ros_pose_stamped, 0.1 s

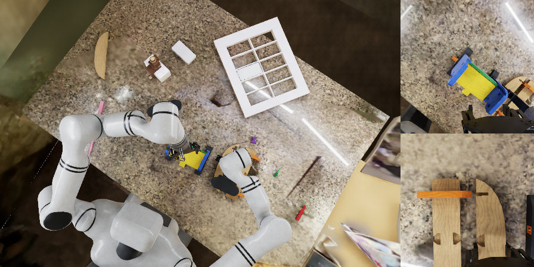R 355 -145 23, 0 0 -100, -9 100 0, 49. L 306 -1 223, -12 -18 -98, 69 -73 5, 61. Camera 292 -54 1163, 10 5 -99, 48 -88 1
right_pose: {position: {x: 0.3546, y: -0.1453, z: 0.0232}, orientation: {x: -0.045, y: 0.999, z: 0.002, w: 0.001}}
right_gripper: {position: 0.0495}
left_pose: {position: {x: 0.3065, y: -0.0006, z: 0.2226}, orientation: {x: 0.925, y: 0.365, z: -0.089, w: 0.064}}
left_gripper: {position: 0.0614}

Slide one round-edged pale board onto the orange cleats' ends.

right_pose: {position: {x: 0.3548, y: -0.1469, z: 0.0206}, orientation: {x: -0.046, y: 0.999, z: 0.002, w: 0.001}}
right_gripper: {position: 0.0074}
left_pose: {position: {x: 0.3064, y: -0.0012, z: 0.2230}, orientation: {x: 0.925, y: 0.364, z: -0.090, w: 0.065}}
left_gripper: {position: 0.0620}
